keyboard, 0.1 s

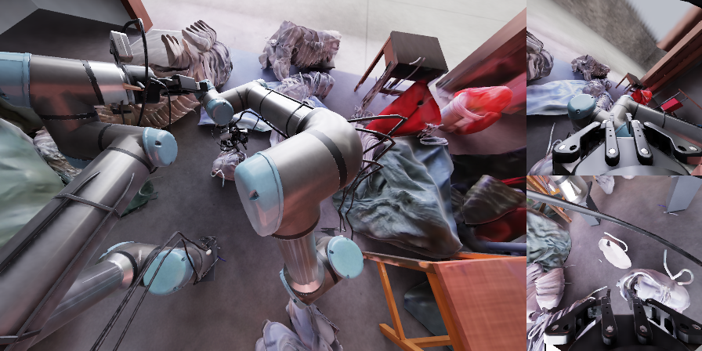R -84 685 406, 37 90 -23, -93 33 -19, 36. L -167 331 388, 71 47 53, 70 -57 -43, 27. Camera 953, 3 93 36, 100 -3 0

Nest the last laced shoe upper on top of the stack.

R> d18 f13 s6 k2 e3 L> x1
